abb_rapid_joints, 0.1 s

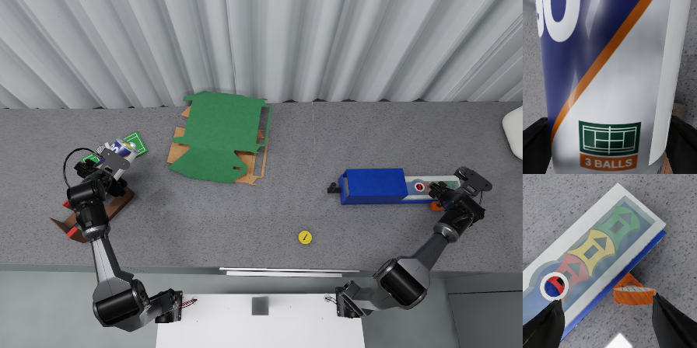R joints -46 91 -82 6 55 -3, 289 -596 129, 39 -34 -86, -70 -72 -3, 61. L joints 20 85 -88 1 59 56, 367 449 195, 57 27 -78, -40 -73 -55, 74. Camera -1 -4 1056, 38 -1 -92, -3 -100 0
T_ROB_R: MoveAbsJ [-46.2,91.1,-82.4,6.0,54.6,-2.8], vmax, fine, tool0;
T_ROB_R: g_MoveTo 60.6;
T_ROB_L: MoveAbsJ [20.2,84.6,-87.7,1.3,58.9,55.7], vmax, fine, tool0;
T_ROB_L: g_MoveTo 73.8;

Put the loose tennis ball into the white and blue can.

T_ROB_R: MoveAbsJ [-48.1,91.1,-83.0,3.5,57.2,-2.8], vmax, fine, tool0;
T_ROB_R: g_MoveTo 59.6;
T_ROB_L: MoveAbsJ [25.4,85.3,-88.0,-3.0,59.7,61.6], vmax, fine, tool0;
T_ROB_L: g_MoveTo 32.8;
